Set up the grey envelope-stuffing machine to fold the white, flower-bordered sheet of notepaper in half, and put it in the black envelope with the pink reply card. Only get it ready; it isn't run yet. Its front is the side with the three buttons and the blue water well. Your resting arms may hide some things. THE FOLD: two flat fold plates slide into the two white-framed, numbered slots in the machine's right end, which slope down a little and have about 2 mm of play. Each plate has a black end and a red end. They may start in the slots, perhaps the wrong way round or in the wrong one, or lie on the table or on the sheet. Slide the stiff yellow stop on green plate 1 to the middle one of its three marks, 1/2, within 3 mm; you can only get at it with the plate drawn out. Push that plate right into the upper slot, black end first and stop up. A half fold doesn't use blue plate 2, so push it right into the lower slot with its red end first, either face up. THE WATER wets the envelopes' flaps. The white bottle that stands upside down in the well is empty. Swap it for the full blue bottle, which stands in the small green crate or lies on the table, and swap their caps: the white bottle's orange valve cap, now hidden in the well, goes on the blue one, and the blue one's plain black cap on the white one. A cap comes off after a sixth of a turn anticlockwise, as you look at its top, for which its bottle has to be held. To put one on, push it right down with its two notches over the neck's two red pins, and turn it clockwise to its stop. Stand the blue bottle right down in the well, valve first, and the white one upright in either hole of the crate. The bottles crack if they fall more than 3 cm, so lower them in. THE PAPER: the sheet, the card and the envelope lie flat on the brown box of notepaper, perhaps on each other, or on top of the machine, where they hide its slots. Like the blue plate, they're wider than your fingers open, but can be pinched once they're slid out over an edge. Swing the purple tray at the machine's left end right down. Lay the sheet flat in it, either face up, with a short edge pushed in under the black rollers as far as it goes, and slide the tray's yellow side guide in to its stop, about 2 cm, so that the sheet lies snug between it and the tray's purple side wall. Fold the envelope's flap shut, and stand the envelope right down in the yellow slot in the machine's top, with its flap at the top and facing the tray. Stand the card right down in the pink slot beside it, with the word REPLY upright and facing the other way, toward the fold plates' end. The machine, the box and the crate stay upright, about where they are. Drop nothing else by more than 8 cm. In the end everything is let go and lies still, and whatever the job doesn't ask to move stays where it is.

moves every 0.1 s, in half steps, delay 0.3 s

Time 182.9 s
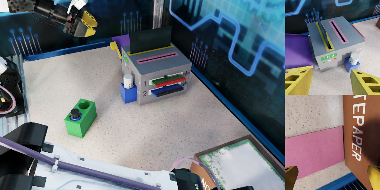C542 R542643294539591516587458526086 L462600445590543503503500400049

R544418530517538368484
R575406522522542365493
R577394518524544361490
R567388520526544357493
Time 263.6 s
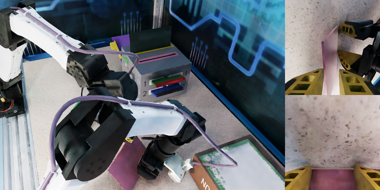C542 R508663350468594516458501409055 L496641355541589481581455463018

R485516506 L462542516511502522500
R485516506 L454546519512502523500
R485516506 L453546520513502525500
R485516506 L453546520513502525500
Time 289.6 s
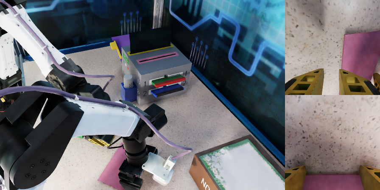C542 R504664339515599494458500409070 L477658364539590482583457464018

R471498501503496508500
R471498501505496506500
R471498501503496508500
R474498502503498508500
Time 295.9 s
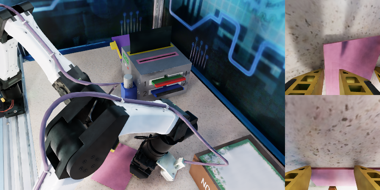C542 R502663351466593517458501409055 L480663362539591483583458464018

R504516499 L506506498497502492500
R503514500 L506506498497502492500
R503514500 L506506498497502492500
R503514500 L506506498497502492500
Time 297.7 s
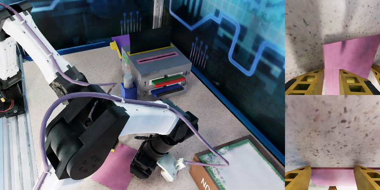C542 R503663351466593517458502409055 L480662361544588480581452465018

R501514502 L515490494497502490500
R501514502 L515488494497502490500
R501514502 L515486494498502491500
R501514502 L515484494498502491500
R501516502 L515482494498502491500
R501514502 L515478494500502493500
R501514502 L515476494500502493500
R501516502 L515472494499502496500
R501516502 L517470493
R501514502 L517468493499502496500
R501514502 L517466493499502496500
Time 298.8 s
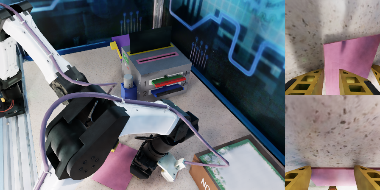C542 R503663351466593517458502409055 L480662361543588480581453465018

R501514502 L517466493500502497500
R501516502 L517466493
R501514502 L518466491499502496500
R501514502 L518464491499502496500
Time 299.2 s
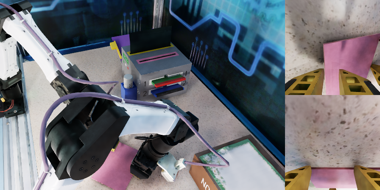C542 R503663351466593517458502409055 L481661361541589481582455464018

R501514502 L518464491500502497500
R501514502 L520464490
R501516502 L521464492498502497500
R501516502 L521464492498502497500
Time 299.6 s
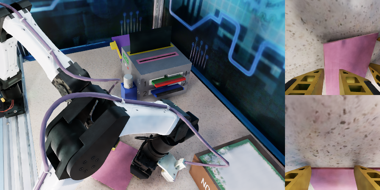C542 R503663351466593517458502409055 L481659361538591483583458464018

R500514503 L523462491498502497500
R500514503 L524462492498502497500
R501514502 L522468493496502495500
R500514503 L520474493497502492500
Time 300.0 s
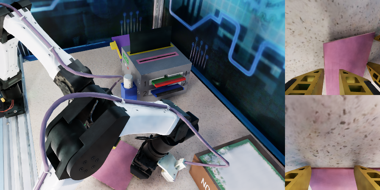C542 R503663351466593517458502409055 L481657361535592485584461463018

R500514503 L520478493496502491500
R500516503 L520480493496502491500
R500514503 L518480494496502491500
R500514503 L518480494496502491500
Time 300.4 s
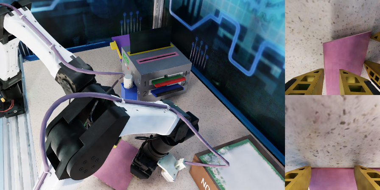C542 R503663351466593517458502409055 L482655361534593485585463462018

R501514502 L518480494496502491500
R500514503 L518482494497502492500
R500516503 L517482493495502494500
R500516503 L516482491495502494500
R500514503 L513486491495502494500
R500514503 L513488491495500494500
R500516503 L513490491495500494500
R500514503 L513490491495500494500
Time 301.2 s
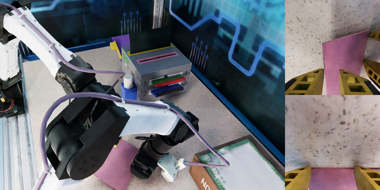C542 R503663351466593517458502409055 L482654361534593485584463461018

R500514503 L511490492495500494500
R500516503 L511490492495500494500
R500514503 L511490492495500494500
R500516503 L512490493495500494500
R500516503 L511490492495500494500
R500514503 L511490492495500494500
R500514503 L511490492495500494500
R500514503 L514486492495500494500
R500514503 L516482491495500494500
R500514503 L516478491495500494500
R500516503 L517474490495500494500
R498514504 L516476491496500495500
R498514504 L514476492
R496514505 L513478491
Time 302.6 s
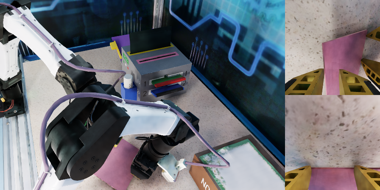C542 R503663350467593517457502410055 L483653360535592485584462461018

R496516505 L511482492
R496516505 L511486495
R496516505 L509492496
R496516505 L505498496
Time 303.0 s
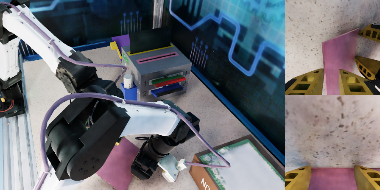C542 R504663350467593517457502410055 L485649359537591484583460461018

R495516506 L500506500
R493516508 L492516503504500509500
R493514508 L482530513507500517500
R493516508 L473540520514498522500
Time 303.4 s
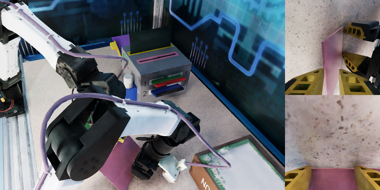C542 R504663350467593517457502410055 L490642356544588480580452463018

R493516508 L469544525516498525500
R493514508 L467544529519498526500
R493516508 L464546532520498527500
R493516508 L459552535520498530500
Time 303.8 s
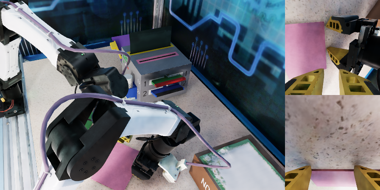C542 R504663350467593517457502410055 L494638352547584475577446465018

R493516508 L456556538522498533500
R493516508 L455560540522498533500
R493516508 L455560540525496534500
R493514508 L456560542525496534500
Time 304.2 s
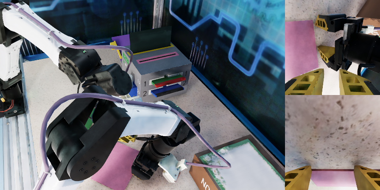C542 R504663350467593517457502410055 L497634350550582473575443466018

R493516508 L458560541525496534500
R493516508 L453564544525496534500
R493516508 L448568548525496534500
R493516508 L445570547525496534500
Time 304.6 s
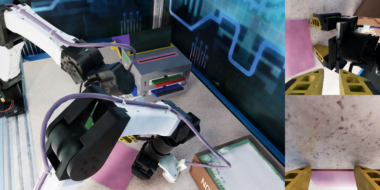C542 R504663350467593517457502410055 L499633349550582473575443466018

R493514508 L447570549524496532500
R493514508 L448568548524496532500
R493516508 L447568546524496532500
R493516508 L449566545522496531500
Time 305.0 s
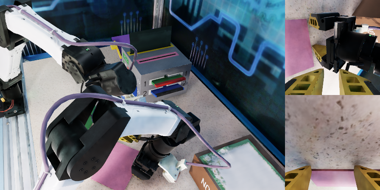C542 R504663350467593517457502410055 L499633349549583473575444466018

R493514508 L452558540520498527500
R493516508 L457546536518498524500
R493516508 L465536530514498519500
R493516508 L472526523512498513500
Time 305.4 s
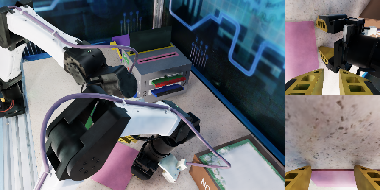C542 R504663350467593517457502410055 L497637351544586476579450464018

R493516508 L479516515509500508500
R493514508 L489508508505500506500
R493516508 L494500502
R493514508 L499496498
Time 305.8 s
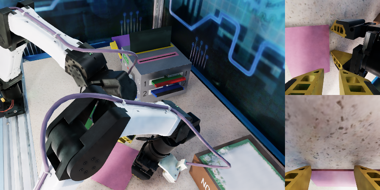C542 R504663350467593517457502410055 L493641355538591482583458463018

R493516508 L504494495
R493516508 L505492496
R493514508 L505492496
R493514508 L505492496
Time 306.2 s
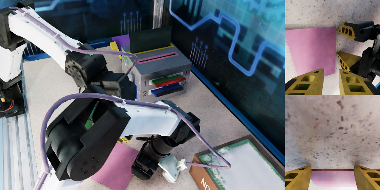C542 R504663350467593517457502410055 L492642355536592483583460462018

R493516508 L505492496
R493514508 L505492496
R493514508 L505494496
R493516508 L505494496
R493514508 L503496498
R493514508
R493516508
R493516508
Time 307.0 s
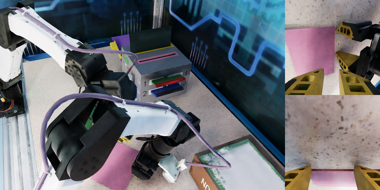C542 R504663350467593517457502410055 L492641355537591482583459462018

R493514508
R493514508 L482514509
R493516508 L464524519
R493516508 L447536526
R493514508 L447516526495500494500
R493516508 L468492514490500483500
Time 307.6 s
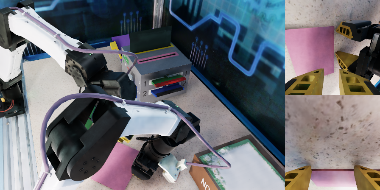C542 R504663350467593517457502410055 L490646356534593484584463461018

R493516508 L482486503486500478500
R493516508 L495498496486500478500
R493516508 L498512494489500481500
R493516508 L501514492490500483500
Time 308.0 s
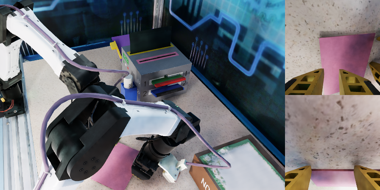C542 R504663350467593517457502410055 L480655363529595487586468460018

R493516508 L506508488490500483500
R493514508 L509496488490500483500
R493516508 L511492487492500486500
R493516508 L509490488493500488500
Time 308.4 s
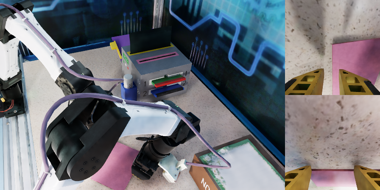C542 R504663350467593517457502410055 L478662364531594486585466461018

R493514508 L506496491495500489500
R493514508 L504500495496500491500
R493516508 L500500497495500494500
R493516508 L499498496496500495500
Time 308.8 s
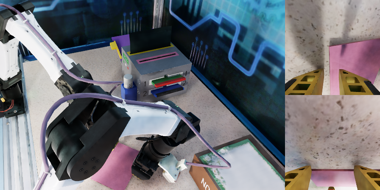C542 R504663350467593517457502410055 L479662363534592484584462461018

R493514508 L498500497
R493514508 L496500495
R493516508 L500500493
R493516508 L501500494
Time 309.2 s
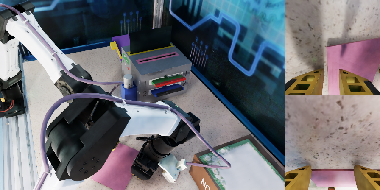C542 R504663350467593517457502410055 L480663363535592483584461462018

R493516508 L502500496
R493514508 L506500495
R493514508 L508502494
R493516508 L511500492
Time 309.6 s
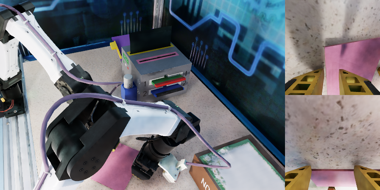C542 R504663350467593517457502410055 L480663362536592483583460462018

R493514508 L513500491
R493514508 L517500490
R493516508 L517502490
R493514508 L516502488499500498500
R493516508 L515502489497500492500
R493514508 L513504491495500489500
R493514508 L513504491495500489500
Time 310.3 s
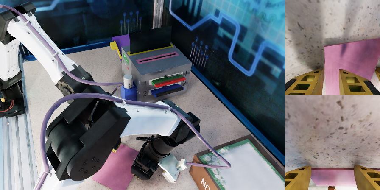C542 R504663350467593517457502410055 L482663362537591482583459462018

R493516508 L512506493495500489500
R493516508 L512506493496500491500
R493516508 L512506493497500492500
R495516506 L511506492497500492500
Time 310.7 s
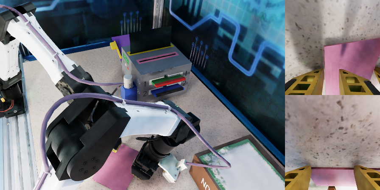C542 R504663350467593517457502410055 L482663361538591482583458462018

R493514508 L511506492497500492500
R493514508 L512506493497500492500
R493514508 L512506493497498492500
R493514508 L512504493497498492500
R493516508 L512506493497500492500
R493516508 L514506495497498492500
R493516508 L512506493497498492500
R493516508 L512504493497500492500
R493516508 L514504492495500486500
R493514508 L514502492493502483500
R493516508 L516500491490504480500
R493516508 L518498491491504477500
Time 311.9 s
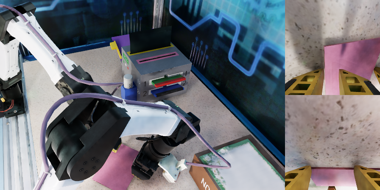C542 R504663350467593517457502410055 L482663361538590481582457462018

R493516508 L517498490491504482500
R493516508 L517498490494502485500
R493516508 L517496490495502489500
R493516508 L515494489496502491500
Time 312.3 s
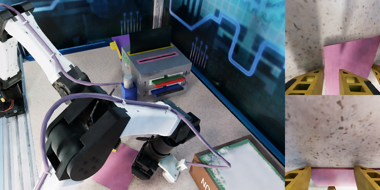C542 R504663350467593517457502410055 L482662361544587478579451462018

R493514508 L515492489496500491500
R493516508 L516490488497500492500
R493514508 L516488491497500492500
R493516508 L517486490497500492500
R493516508 L517484490498500494500
R493514508 L517482490
R493516508 L517480490
R493516508 L517476490498500497500
R493514508 L517474490
R493516508 L517472490499500498500
R493516508 L518472487
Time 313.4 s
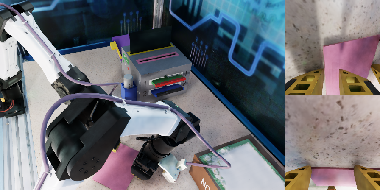C542 R504663350467593517457502410055 L482662361544587478579451462018

R493516508 L518470487499500498500
R493514508 L518472487499500498500
R493516508 L518472487500500500500
R493516508 L518472487
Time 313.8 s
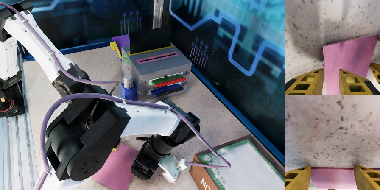C542 R504663350467593517457502410055 L482661361542588479579453461018

R493516508 L519472486499500498500
R493514508 L521470487499500498500
R493516508 L521470487497500500500
R493516508 L521470487497500500500
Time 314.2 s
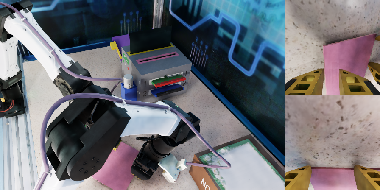C542 R504663350467593517457502410055 L482659361540590481581456461018

R493514508 L521470485497502500500
R493516508 L521470485497502500500
R493516508 L521472485497502500500
R493516508 L521470485
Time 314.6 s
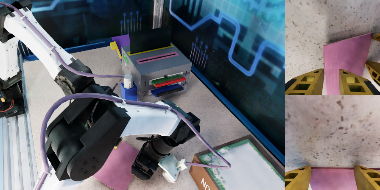C542 R504663350467593517457502410055 L483657361537591482582459460018

R493516508 L521472485496500498500
R493514508 L523472483
R493514508 L524474485
R493514508 L524474485495500496500
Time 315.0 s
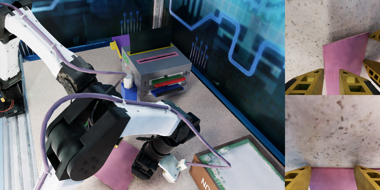C542 R504663350467593517457502410055 L483654361536592483582461459018

R493516508 L524474485495500496500
R493514508 L524474485494500495500
R493516508 L525472484494500495500
R493516508 L524476485494500495500
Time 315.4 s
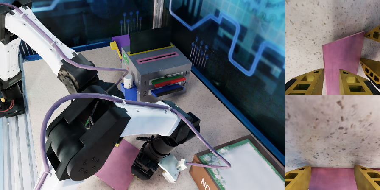C542 R504663350467593517457502410055 L484652360534593484583462459018

R493516508 L522478486494500495500
R493516508 L521484487494500495500
R493516508 L521486487494500495500
R493516508 L519486486494500495500
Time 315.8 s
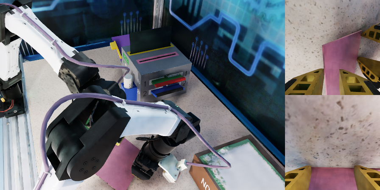C542 R504663350467593517457502410055 L485651360534593484583462459018

R493516508 L519486486494500495500
R493516508 L518486487492500493500
R493516508 L518488487492500493500
R493516508 L516492488495500494500
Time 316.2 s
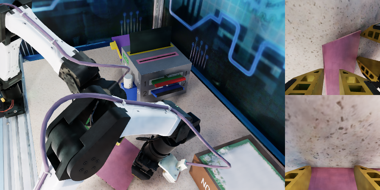C542 R504663350467593517457502410055 L485650360534593484583463459018

R493516508 L516492488495500494500
R493516508 L515494489495500494500
R493516508 L513496491495500494500
R493516508 L514496492495500494500
